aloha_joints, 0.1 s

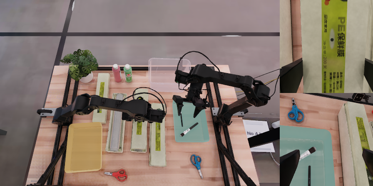R joints -27 84 65 -83 -47 -125, -18 -221 181, -71 20 -67, 5 97 24, 79. L joints -5 133 122 -81 -15 -92, -6 14 103, 25 -1 -97, -6 -100 -1, 70. Camera -301 16 1025, 43 0 -90, 0 -100 0
[-0.083, 2.315, 2.124, -1.411, -0.255, -1.606, 0.88, -0.463, 1.460, 1.135, -1.457, -0.815, -2.190, 0.99]

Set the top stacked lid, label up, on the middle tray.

[-0.100, 2.321, 2.097, -1.384, -0.253, -1.637, 0.35, -0.463, 1.460, 1.135, -1.457, -0.815, -2.190, 1.00]
